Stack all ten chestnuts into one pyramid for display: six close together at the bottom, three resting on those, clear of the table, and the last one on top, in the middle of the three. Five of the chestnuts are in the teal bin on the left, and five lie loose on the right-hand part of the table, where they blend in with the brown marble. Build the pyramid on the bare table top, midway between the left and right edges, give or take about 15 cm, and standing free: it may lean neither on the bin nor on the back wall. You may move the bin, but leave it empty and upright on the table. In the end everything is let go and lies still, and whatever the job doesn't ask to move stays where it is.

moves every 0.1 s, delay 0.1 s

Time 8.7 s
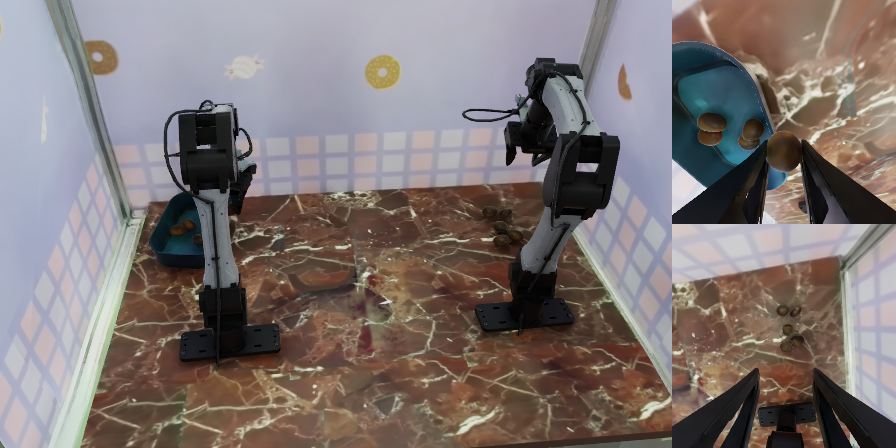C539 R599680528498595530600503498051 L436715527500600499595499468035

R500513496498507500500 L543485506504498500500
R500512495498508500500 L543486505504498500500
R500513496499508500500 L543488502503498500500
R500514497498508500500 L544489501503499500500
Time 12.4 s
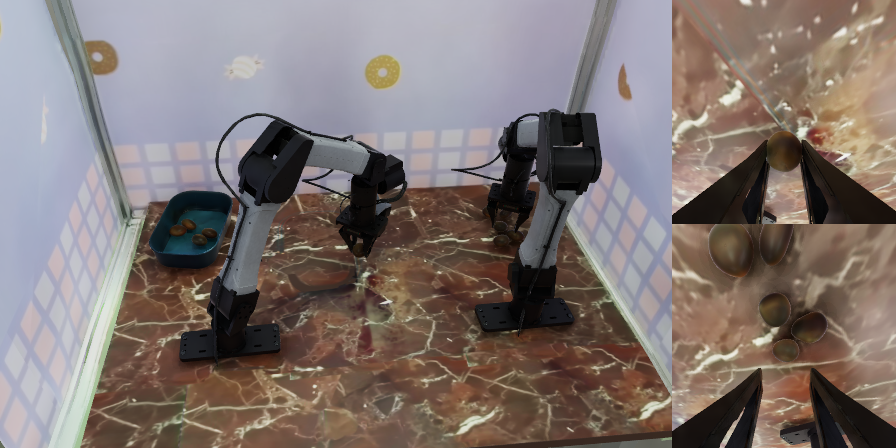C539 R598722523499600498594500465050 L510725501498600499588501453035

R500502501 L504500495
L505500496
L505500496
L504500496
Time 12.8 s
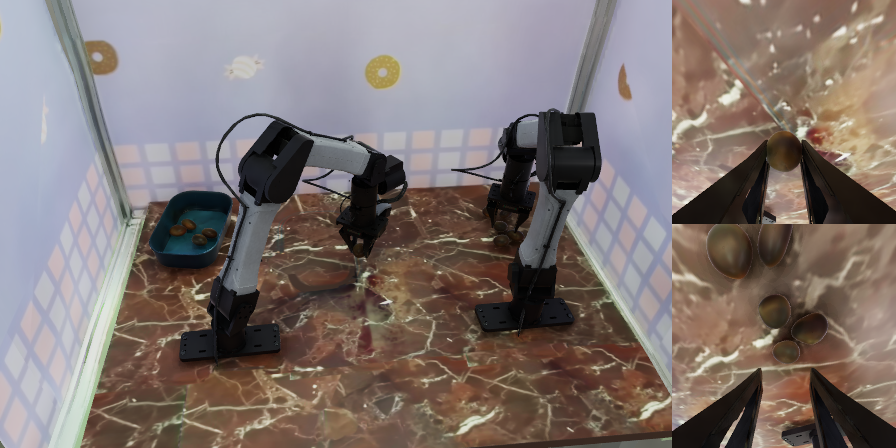C539 R598723523499600498593500464050 L510725501498600499588501453035

L503500497
L503500497
L503500497
L503500497
L503500497
L503500497
L502500498
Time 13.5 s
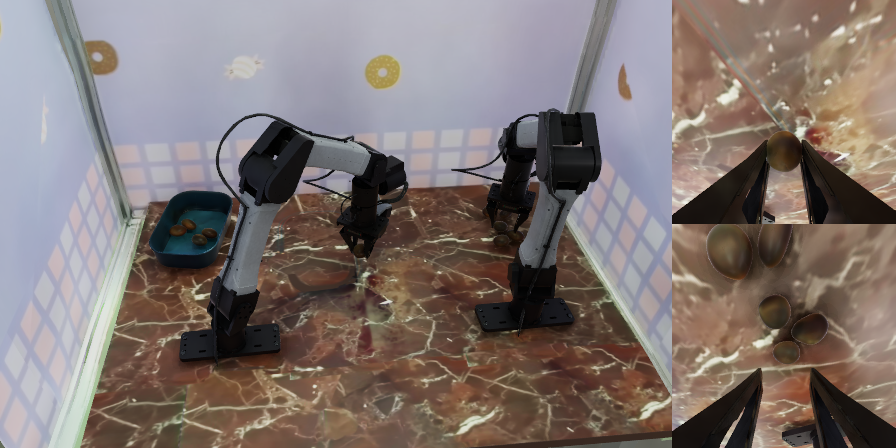C539 R598723523499600498593500463050 L510725501498600499588501453035

L502499498
L502500498
L502500498
L502500498
L502500499
L502500499
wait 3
R500504499500504500500 L503503498
R501508498500508500500 L504506497
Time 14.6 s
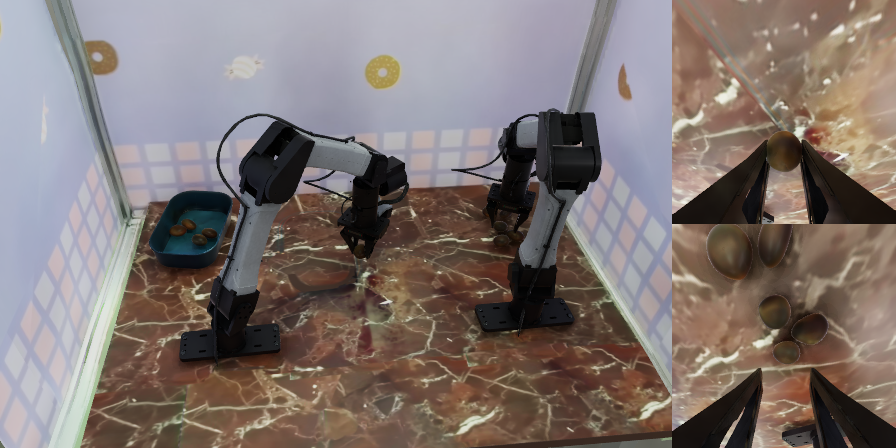C539 R598723524499600498593500463050 L511725501498600499588501453035

R501512497500507500500 L503509497
R501513498499505500500 L499512497
R501512498 L498512498
R501512499 L498512498
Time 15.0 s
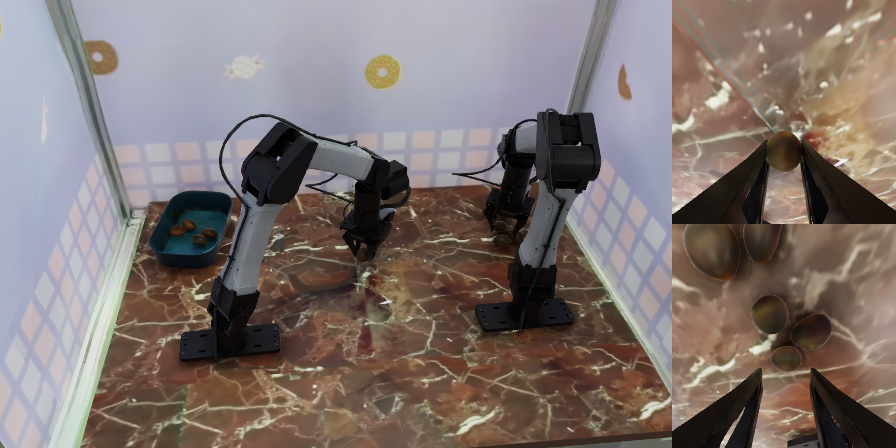C539 R598727523499600498591500458050 L512728500499600500588501453035

R500511499 L498511499
R500510499 L498510498
R501508499 L498508498
R501508499 L498507499
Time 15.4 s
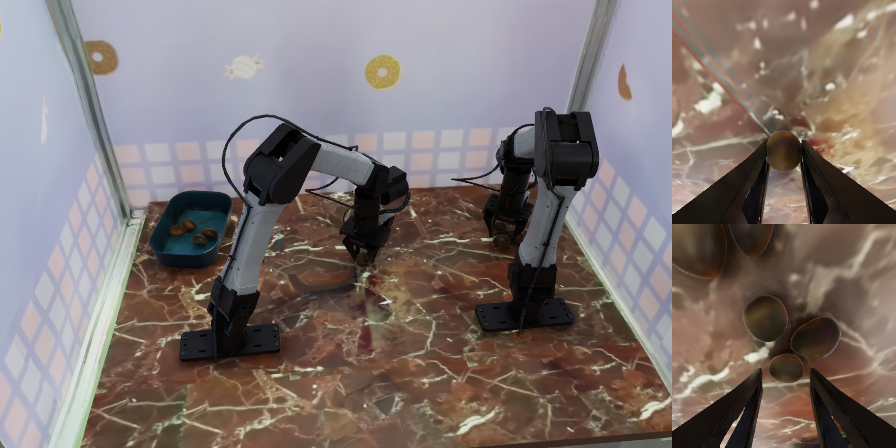C539 R598731523499600498590500457050 L512731500499600500588501453035

R501508499 L499508499
R500508499 L498508499
R500505499 L498506498
R501502499 L498503498
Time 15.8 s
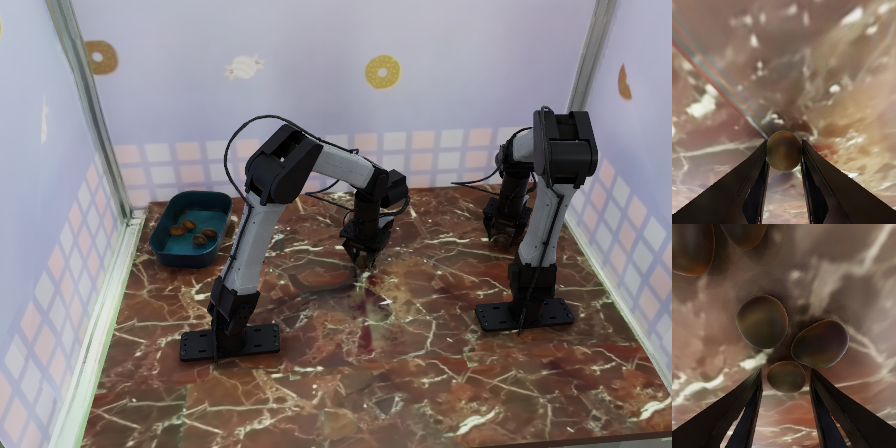C539 R598734523499600498590499457050 L512733500499600500588501453035

L499502499
hold
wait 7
R500500500501499500495 L500500500500500499514
R500500500501499500495 L500500500500500499511
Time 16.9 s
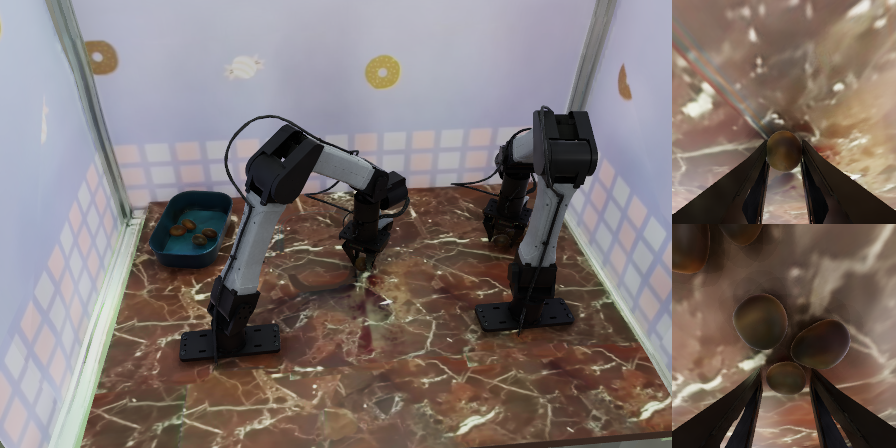C539 R598734523499600498590500457047 L512734500499600499588501453039

R500499500500500500490 L499499500499500500505
R500498501500499500490 L500498501
R500498502501499500490 L500498501
R500498501501500500490 L500498502
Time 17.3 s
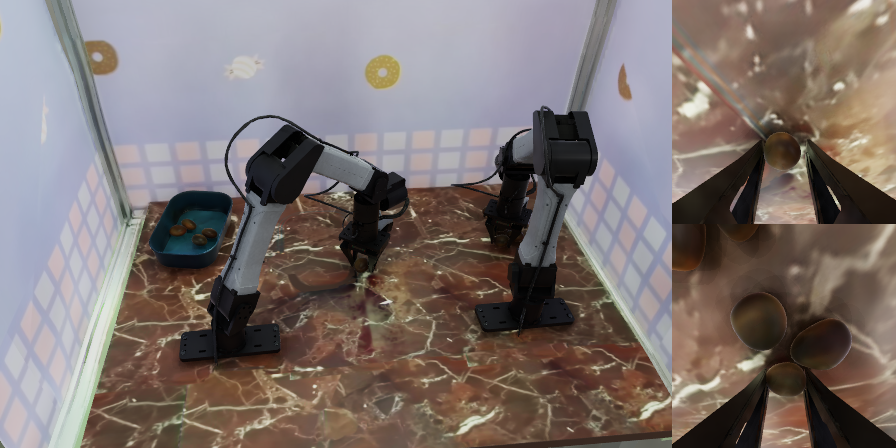C539 R598734522499600498590499457037 L512735499499600499588500453046

R500498501500500500490 L500497502
R500498501500499500495 L500497502
R500498502501499500495 L500497502
R500491506503499500495 L503488505502500498500
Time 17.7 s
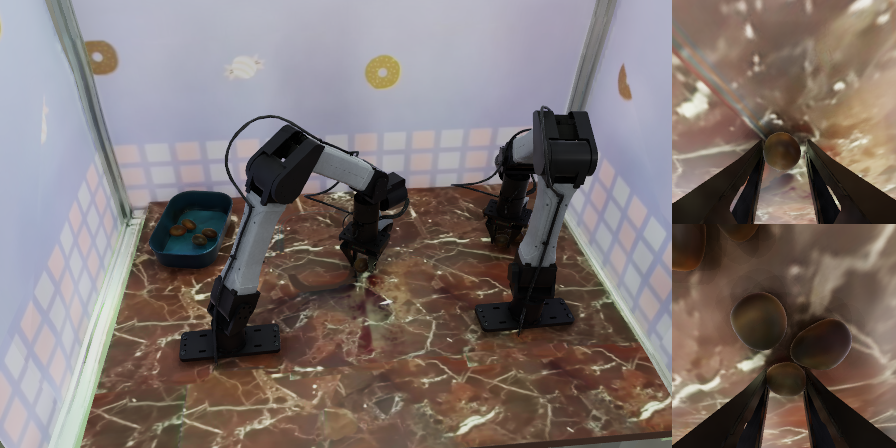C539 R598734522499600498590499457036 L512735499499600499588500453046

R500484510505500500505 L506480507503500496500
R500473510505499500500 L506469508503500496500
R500462512505500500500 L506458508503500496500
R492458519506495500500 L499454518505502495500
R483460525507490500500 L491455526507504493500
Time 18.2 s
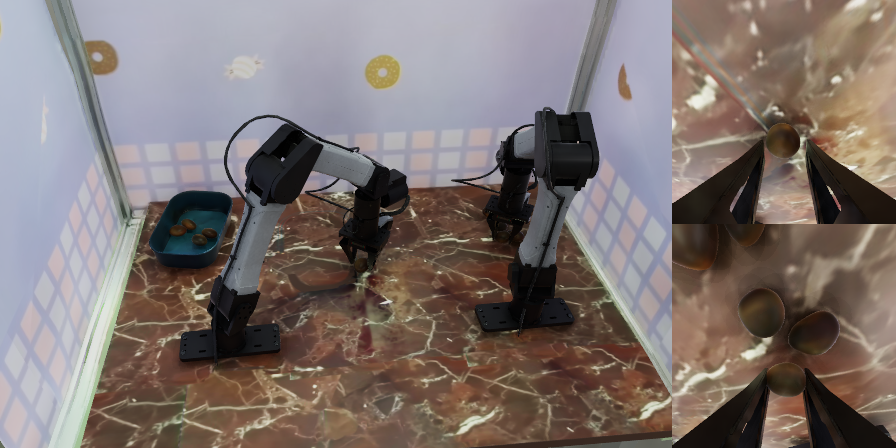C539 R598728523499600497590499457036 L512729499498600497588501453046

R473468526506487500500 L481461532507507493506
R468473525505485500500 L473466534506508494506
R464480522503485500500 L470469533505510495500
R463485519502485499500 L468472530505511495500
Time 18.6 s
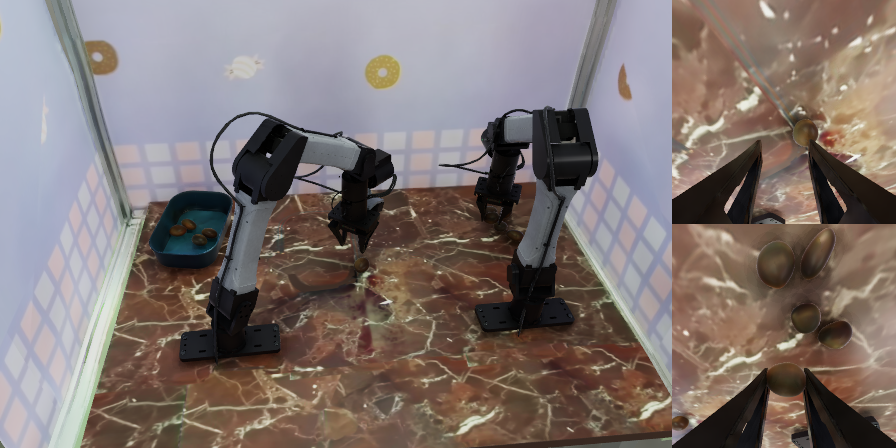C539 R588720530499600501596501471036 L503723508501600500587499451051

R461487516501485499500 L467473528506512495500
R461487514502486499500 L466474526506512495500
R461488511502486499500 L463478522505512496500
R461489507501487499500 L461483519504512498500
